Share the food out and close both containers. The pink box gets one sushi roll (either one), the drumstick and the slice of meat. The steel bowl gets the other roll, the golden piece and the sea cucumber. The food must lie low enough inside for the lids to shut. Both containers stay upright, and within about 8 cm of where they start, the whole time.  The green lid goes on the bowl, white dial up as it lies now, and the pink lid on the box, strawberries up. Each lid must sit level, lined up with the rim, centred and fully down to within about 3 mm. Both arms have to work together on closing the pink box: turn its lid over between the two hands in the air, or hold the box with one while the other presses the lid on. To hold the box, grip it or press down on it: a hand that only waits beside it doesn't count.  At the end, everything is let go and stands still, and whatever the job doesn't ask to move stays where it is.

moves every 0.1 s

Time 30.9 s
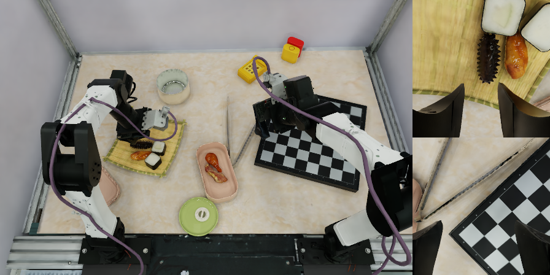C561 R540708376462575555588511546087 L437723374527596501496502400040

L509499496498501496500
L508499496498501496500
L508499496498501496500
L508499496498501496500
L510500495498501496500
L513502495498501497500
L513503495498501497500
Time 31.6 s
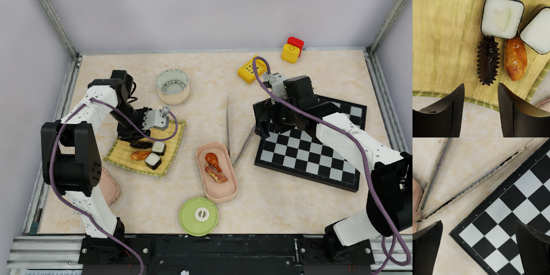C561 R540708376462575555588511546087 L438723373529596500496502400040

L513505495498501498500
L512507495
L510507496
L509508497
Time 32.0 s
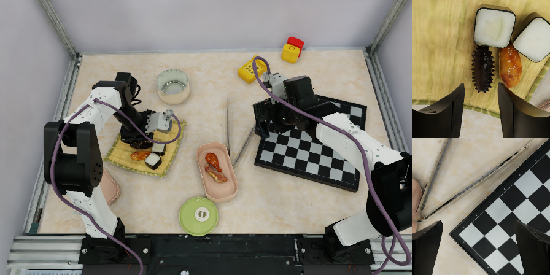C561 R540708376462575555588511546087 L440724372529596498494500400040

L507509499
L506509499
L506510499
L506510499
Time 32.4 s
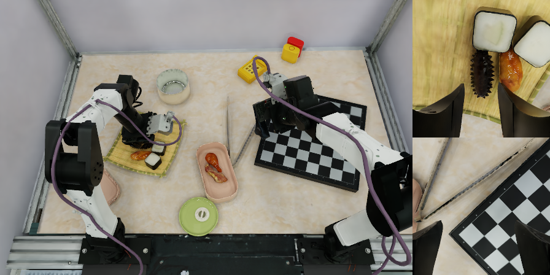C561 R540708376462575555588511546087 L440727372529596498494500400040

L506508500
L506509500
L506509500
L506509499
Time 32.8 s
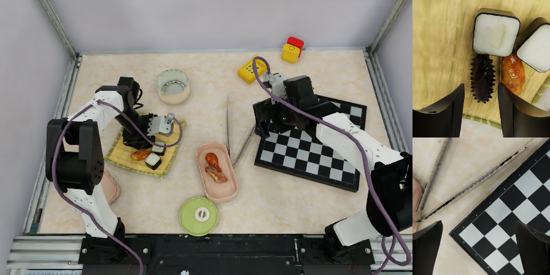C561 R540708376462575555588511546087 L440729372529596498494500400040

L506510499
L506510499
L506509500
L505509499
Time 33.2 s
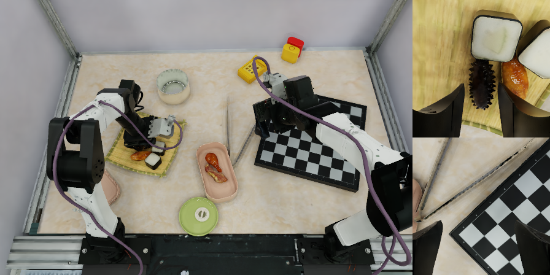C561 R540708376462575555588511546087 L440732372529596498494500400040

L505509500
L505509499
L505510499
L505510499
